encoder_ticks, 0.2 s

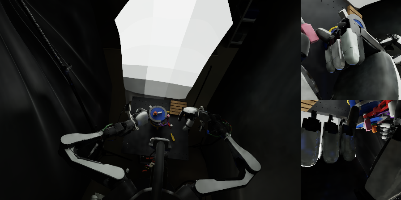R joints -1 -50 66 26 -33 -66, 413 -153 152, -44 75 -49, -90 -35 27, 64, tips 35 117 71, 40 28 77, 22 74 4, 36 74 -10, 49 73 -28. L joints 28 -41 41 7 -15 123, 456 158 142, 57 20 -80, 46 -88 10, 14, tips 24 -90 82, 24 -49 83, 23 -73 23, 40 -70 13, 57 -68 2. Camera -108 38 1168, 56 4 -83, 11 -99 3
2033,1485,2803,2341,1673,1297,64,35,117,71,40,28,77,22,74,4,36,74,-10,49,73,-28,2371,1583,2518,2132,1880,3452,14,24,-90,82,24,-49,83,23,-73,23,40,-70,13,57,-68,2

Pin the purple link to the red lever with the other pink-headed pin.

2033,1485,2803,2341,1673,1297,70,35,116,71,40,29,77,22,74,4,36,74,-10,49,73,-28,2095,1558,2503,2059,2179,3333,0,24,-91,82,24,-49,83,23,-73,23,40,-70,12,57,-68,2
